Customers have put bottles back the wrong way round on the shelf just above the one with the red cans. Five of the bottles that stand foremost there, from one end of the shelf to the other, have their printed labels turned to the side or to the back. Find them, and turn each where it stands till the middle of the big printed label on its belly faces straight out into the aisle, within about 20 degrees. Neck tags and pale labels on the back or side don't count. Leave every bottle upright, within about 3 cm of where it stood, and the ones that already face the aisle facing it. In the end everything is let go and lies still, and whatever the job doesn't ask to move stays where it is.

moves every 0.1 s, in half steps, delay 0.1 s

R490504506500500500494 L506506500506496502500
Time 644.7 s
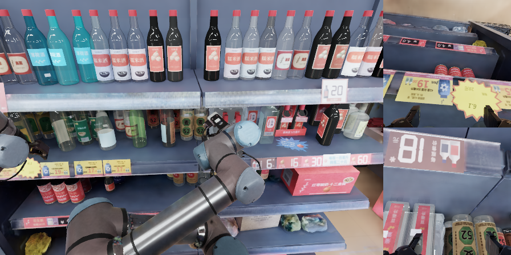C528 R523614444484553583402500481088 L349618410491588546401499483087

R477506511500498500494 L512512499512492505500
R447508514502498500494 L526512507525482511500
R419508516504500500490 L537510516537474516500
R384498507510504500500 L550494536551466522500
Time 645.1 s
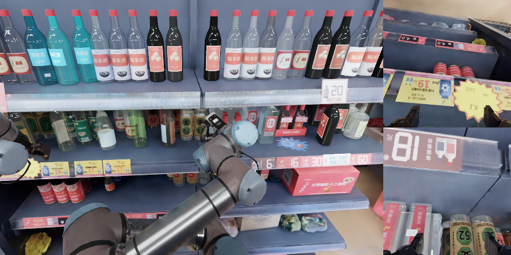C528 R520614445483553583402501480082 L351619410486585551402497478087

R356490497516508501500 L558478553559462525500
R339476478522512501500 L563460567567460527500
R330464464530514503500 L567446575571460529500
R330454450536516508500 L570436581573460529500
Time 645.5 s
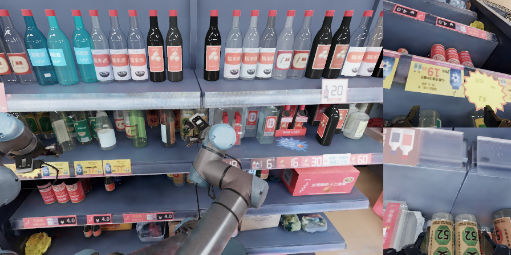C528 R505614445486550585402503482078 L356617415469572563407493463087

R333446442540516510500 L572430583575462530500
R345448439537514512500 L568432579571468529500
R355450437535512512500 L565436573565472527500
R380460444530510509500 L553448559553480521500
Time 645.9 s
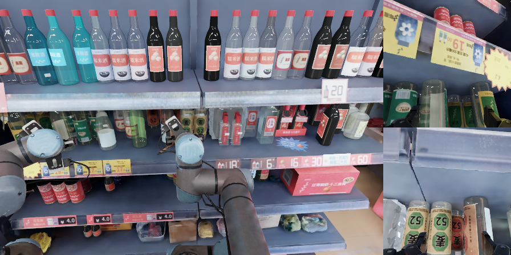C528 R484609439491536593401503490078 L364610425448543574417495444087

R406470454524508509500 L544460546541486516500
R439478469516506507500 L531474531526492509500
R463486480510504504500 L519484519516496507500
R480492489 L510490510508498504500
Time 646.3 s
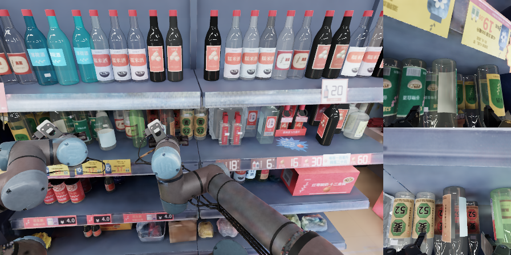C528 R473605433493527596400500493078 L369605431441528576421500439087

R490494496 L506494506
R496496498 L504496502
L502498502
hold
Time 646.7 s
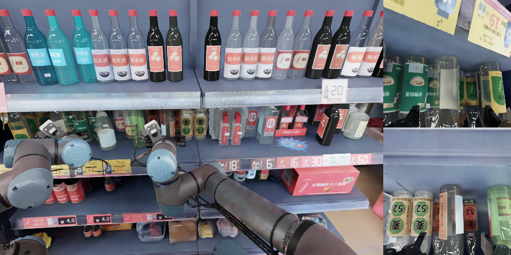C528 R472605433494526596400500493078 L370605431440526576421500438087

hold
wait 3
R501502514498498500500 L494500504500502498500
R503504528498496500500 L490502510500504498500
R506512544496488498500 L479506513498510498500
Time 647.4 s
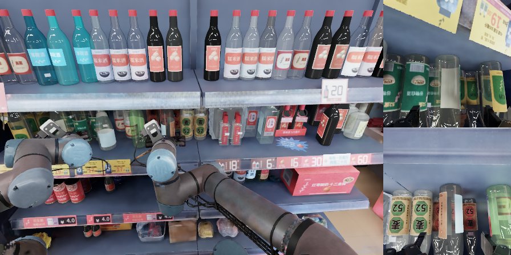C528 R472605434493526596400500493078 L370604432441526577421500439087

R509518559492482498500 L473508517498514498500
R511522565490474498500 L467510518496520498500
R513530567488468497500 L463512516496526498500
R513532567486464497500 L459514518496534498500
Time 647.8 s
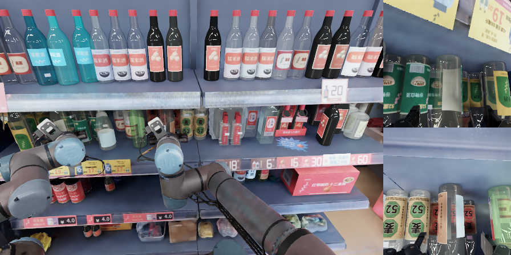C528 R473607441486529595401500485078 L367605434446528580417500444087

R511534567486460497500 L455516518494540498500
R507536568486458497500 L449522526492556498500
R503534570486456497500 L444526531492570498500
R495530574488454497500 L444526539492582498500
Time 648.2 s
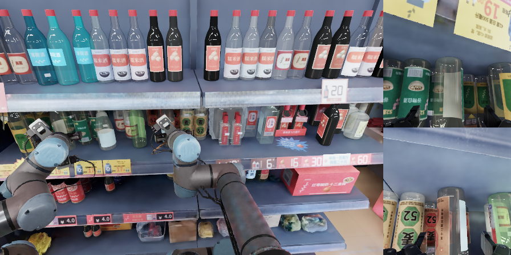C528 R474610448473534590404501471078 L363608436456532584411500454087

R486524577490454498500 L448522546494590500500
R481516573494462498500 L454514552496598502500
R475510567496470498500 L459512556498602502500
R475506557498480500500 L469508567498608502500
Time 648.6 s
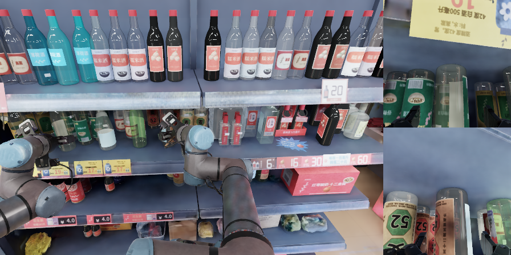C528 R472613458456539581412500452078 L357613442488538592401501486087

R476504549500488500500 L476508577498614502500
R480502537500494500500 L488506580498600500500
R483500527 L496504582500584500500
R487500517 L499500570502562498500
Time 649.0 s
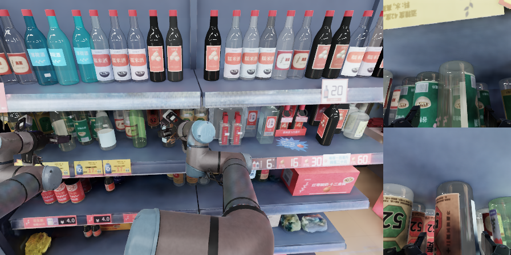C528 R469614464452539579415500448078 L356614450521541589403500523087

R491500512 L499498554504540498500
R496500506 L500498534502522498500
L501500520502510498500
L502500510
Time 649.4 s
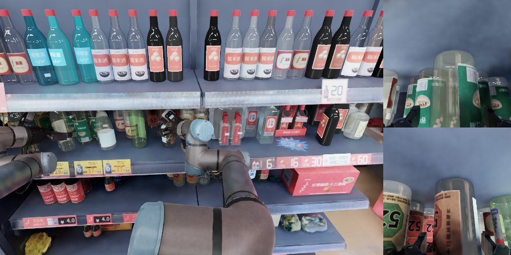C528 R468614465452539579415500448078 L356614456535539585408500539087

L500500504
hold
hold
hold
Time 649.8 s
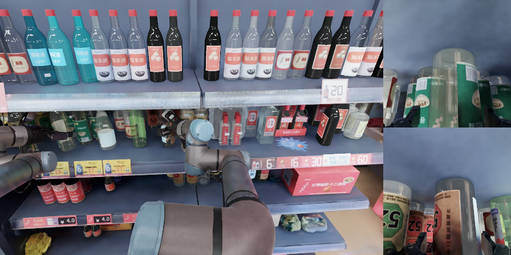C528 R468614465452539579415500448078 L357614457536539585408500539087

hold
R500500500500502500460 L500502500500498500460
R500500500500502500460 L500500500500498500460
R500500500500508500460 L498500500500488500460
R502498500500514500490 L498498500500480500490
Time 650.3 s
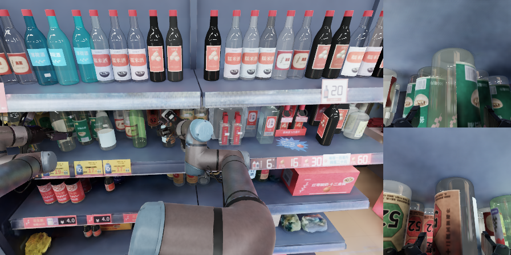C528 R468614465453539579414500448074 L356614457536539585408500538083

R504496502500528500460 L496496496500460500460
R506496502500540500460 L494496494500442500460
R508496502500550500460 L493496488500426500460
R508496502500558500460 L489496481500414500460
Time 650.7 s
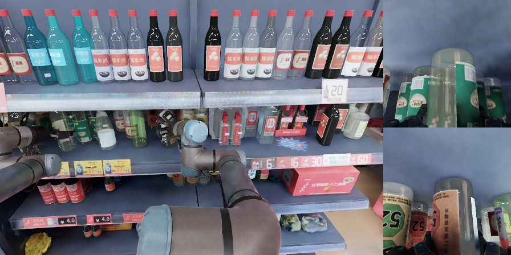C528 R469614465461540583410500457062 L356614457523539589403500525068

R510496502502562500490 L487496473500408500490
R510496500502564500490 L488496467502404500490
R510496500502566500490 L488496463502404502490
R510496498502566500490 L488496461502402502490
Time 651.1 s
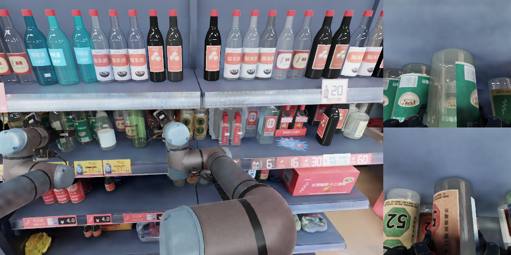C528 R470614466483540590402500481062 L355614455488540591401501487068

R508496498502568500490 L490494461502404502490
R508496496502568500490 L490494463502406504490
R500500500500500500490 L500500500500500500490
R500500500500500500490 L500500500500500500490
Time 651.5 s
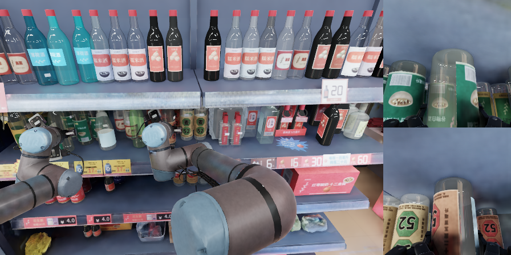C528 R471614466511540591401500512062 L353614453467541585407501463068

R498500500500486500490 L504498500
R500500500500488500490 L504498500
R500500500500492500490
hold
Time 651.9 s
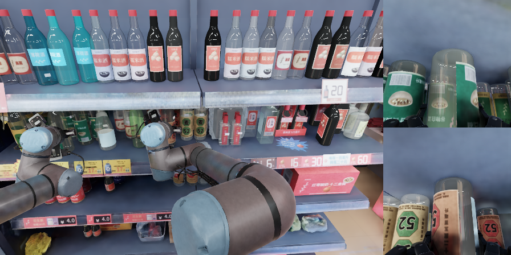C528 R471614466506540592400500506062 L354614453468541586406501465068

hold
hold
hold
hold
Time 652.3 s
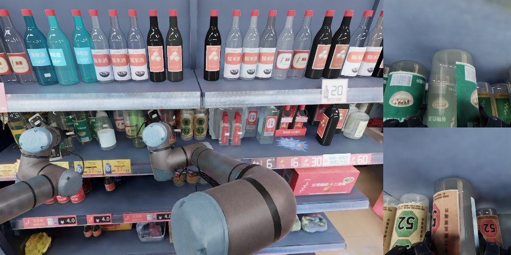C528 R471614466505540592400500505062 L354614453468541586406501465068

hold
hold
R500500500500500500518 L500500500500502500516
R500500500500498500518 L500500500500502500516
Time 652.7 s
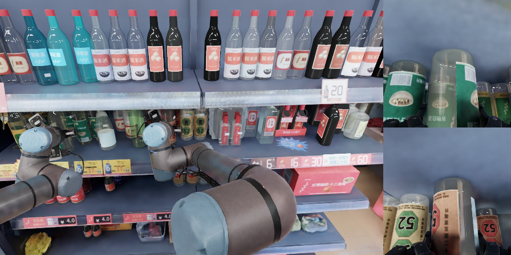C528 R471614466505540592400500505062 L354614453468540586406501465068

R498500500500490500518 L502500502500512500516
R496500500500484500518 L502500502500520500516
R494500500500466500518 L506500502502540500516
R492502498500452500505 L508504502500558502500
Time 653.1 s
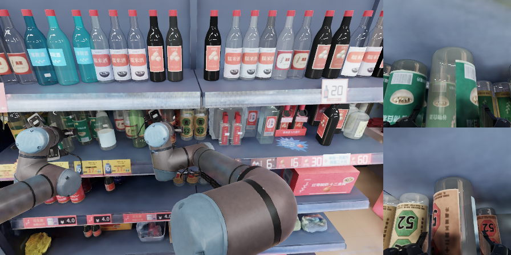C528 R471613466502540592400500502077 L354613453472540587405501469082

R490502498502436500500 L512504503502574502500
R488500495502426500500 L514504501502586502500
R488500493502420500500 L514500499502592502500
R488500493502418500500 L514496497504596502500
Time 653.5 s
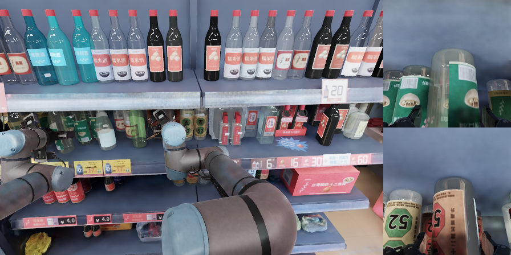C528 R470614466480540590402500478080 L355614453497540591400501497084

R488500491502424500500 L512496495504590502500
R490498492502428502500 L510496492504584500500
R492498492502444502500 L506498492502566500500
R496496494502456502500 L504500494502552500500
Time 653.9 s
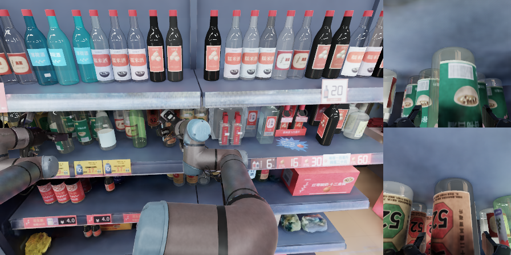C528 R468614466453540579414501448080 L357613453531539586406499534084

R498496496502472502500 L502500496500534500500
R498494498502484502500 L500502498500520500500
R500496498500490500500 L500502500500510498500
L500504502
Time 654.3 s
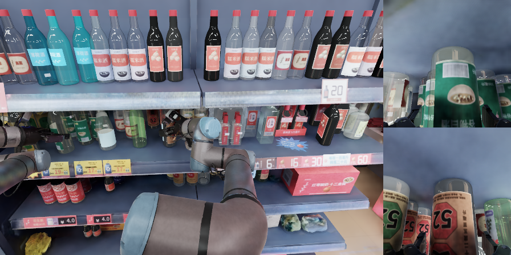C528 R468614465441539571423500436080 L357613452546539580413499550084

L500504502
L500504502
L500504502
hold
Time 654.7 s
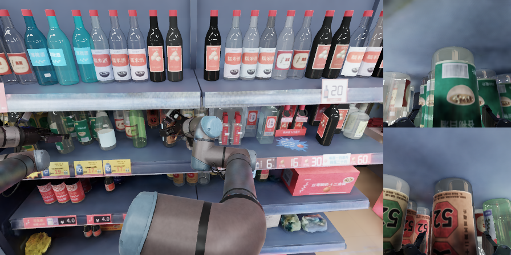C528 R468614465440540570424500435080 L357613452547538580414499551084

hold
hold
hold
hold
hold
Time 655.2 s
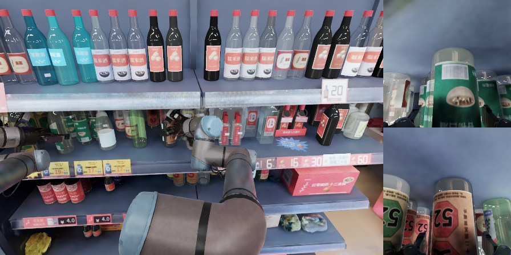C528 R468614465441540570424500435080 L357614453547538580414500551084

hold
hold
hold
R500502500500502500460 L500500500500500502460
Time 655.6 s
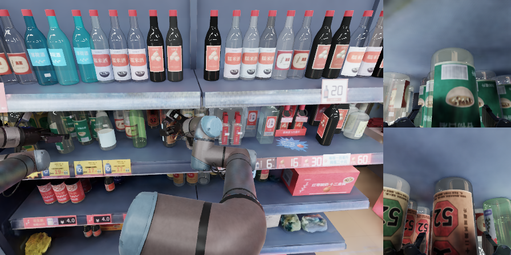C528 R468614465441539570424500435080 L357614453547539580414500551084

R500502500500504500460 L500498500500498500460
R500500502502512502460 L500498500500492500460
R502496502502520502490 L498496500500484500490
R504492502502536502460 L494496500500468500460
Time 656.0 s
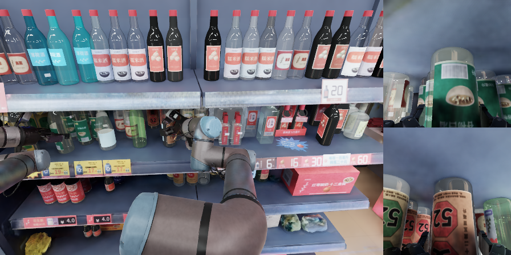C528 R468614465443539572422500438061 L357613453545539580413499549068

R506490502502552502460 L492496500500454498460
R508492500502566502460 L490496502502442498460
R510492500502576502460 L488496501502434498460
R512492501502582500490 L486496501502430500490
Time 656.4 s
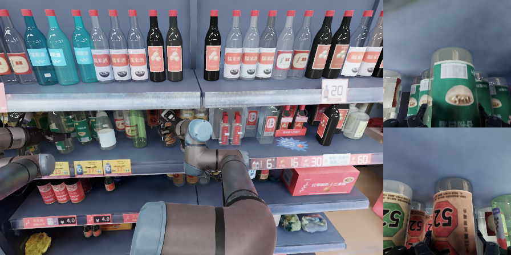C528 R469614465457539581412500453062 L356613453531539587406500534068

R512492499502584500490 L484494501502426500490
R512492499502586500490 L484494501502426500490
R512492497504586500490 L484494499504424500490
R510492496504586500490 L484494499504424500490
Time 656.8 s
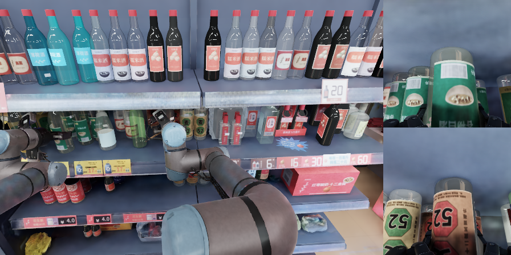C528 R470614466487539591401500486062 L355613454504539592400499505068

R510492494504586500490 L486494499504424500490
R508496494502580500490 L486496497502430500490
R508498494502574500490 L488498497502434500490
R506500496500560500490 L492498496502448500490
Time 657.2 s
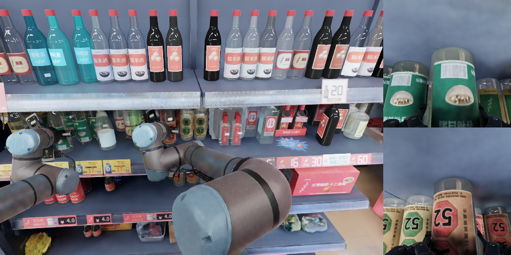C528 R472614465524539589403500526062 L353613454472539588405499470068

R504502498500546498490 L496500498500460500490
R502502500500530498490 L498500498500474500490
R500502500500516498490 L500500500500486500490
R498502502500508500490 L500500502500492500490
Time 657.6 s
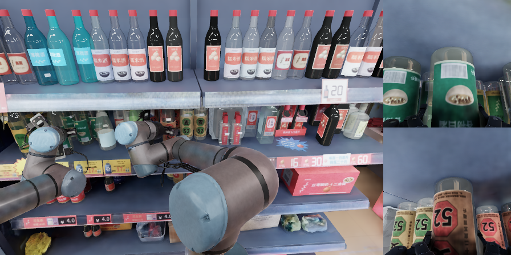C528 R473614465540539583410500543062 L352613453459539582410499455068

hold
hold
hold
hold
